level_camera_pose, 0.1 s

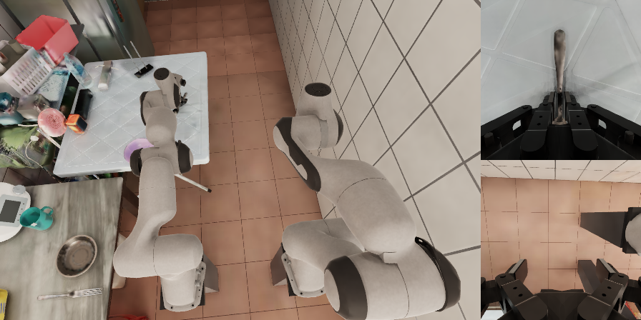R 203 857 487, 2 100 -5, 12 -5 -99, 85. L -369 1133 983, -1 95 31, 95 11 -29, 11. Camera 1164, -2 88 48, 100 2 0
R551714372502600495512495401085 L408783496499595531595511471011

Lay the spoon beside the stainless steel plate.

L408781495498595530595511471000
